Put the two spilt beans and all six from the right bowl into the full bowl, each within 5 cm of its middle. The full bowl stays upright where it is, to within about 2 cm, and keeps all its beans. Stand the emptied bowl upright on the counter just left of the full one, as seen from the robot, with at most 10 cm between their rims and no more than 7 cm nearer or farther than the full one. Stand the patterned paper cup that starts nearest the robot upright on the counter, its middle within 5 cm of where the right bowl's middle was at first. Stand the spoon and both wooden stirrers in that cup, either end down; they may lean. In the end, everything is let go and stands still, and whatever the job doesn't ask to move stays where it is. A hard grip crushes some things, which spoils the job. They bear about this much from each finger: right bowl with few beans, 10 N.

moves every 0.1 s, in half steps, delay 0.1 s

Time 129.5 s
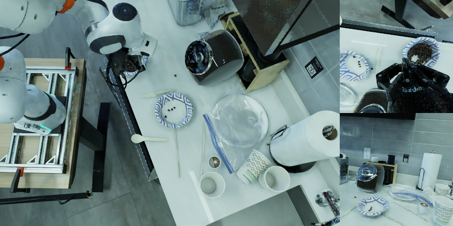C573 R461752380498600498451501587006e375618343

R456530579
R477544551506502498493
R493552534506502500493
R505538524
R512524520
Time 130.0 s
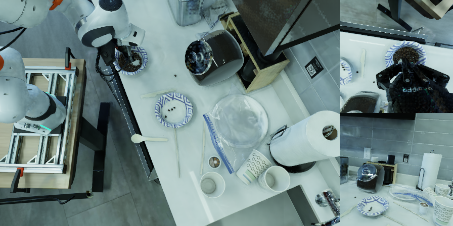C573 R452758391500600498450501587006e374618345

R516508518
R516500518
R518496516
R518496516
R516496516
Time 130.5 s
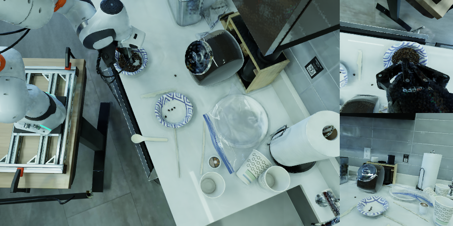C573 R452760391499600499451500587006e377618345

R512498512
R508500510
R502502506
hold
hold
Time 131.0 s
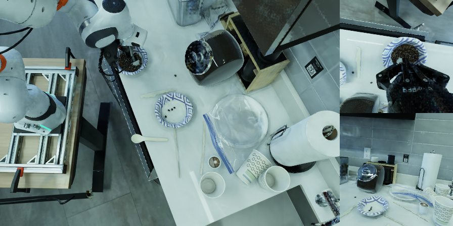C573 R454760393499600500451500587006e378618346

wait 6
R500498496
R500498496
R498498496500500500514
R498498496500500500512
R506466486500500500512
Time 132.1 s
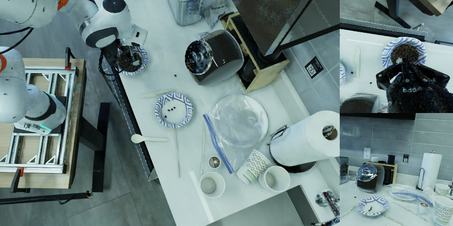C573 R454760393499600500451500587011e378618346

R513436476
R540432431
R565442391500494500500
R583464358502490502500
R594486342502490504500
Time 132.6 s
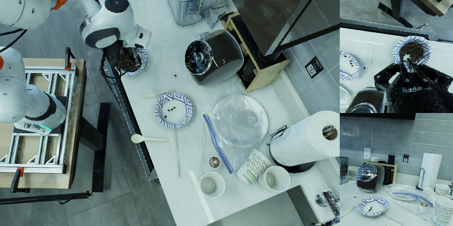C573 R460752384501600499452501587019e374617343

R598498338502488504500
R600506342500488504500
R602512346500486504500
R606514348500486504500
R603516354500486506500
